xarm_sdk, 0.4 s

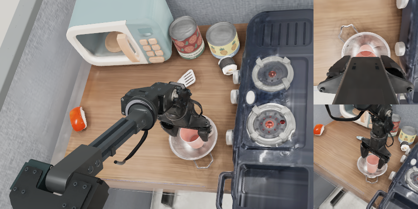R 283 -39 60, 1 0 -100, -9 -100 0, 52. Camera -10 -266 762, 41 36 -83, 19 -93 -31
arm.set_servo_cartesian([282.7, -38.5, 59.7, -180.0, -0.8, -5.4])
arm.set_gripper_position(850)

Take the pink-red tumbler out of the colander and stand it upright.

arm.set_servo_cartesian([281.8, -38.3, 47.9, -179.9, -0.7, -5.3])
arm.set_gripper_position(541)
